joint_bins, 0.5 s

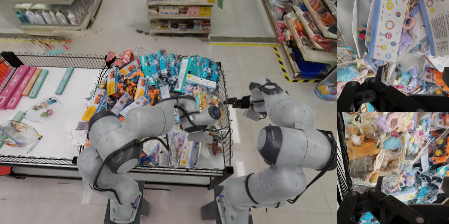R joints -2 1 -10 -137 61 130 -59, 532 -294 349, 30 61 -73, -12 79 60, 88. L joints -19 6 -34 -129 25 127 -70, 356 -52 315, 17 23 -96, -1 97 23, 88. Camera -129 46 1343, 51 3 -86, 5 -100 -1

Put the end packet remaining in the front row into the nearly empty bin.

128 128 128 128 128 128 128 254 117 131 125 97 163 160 97 255
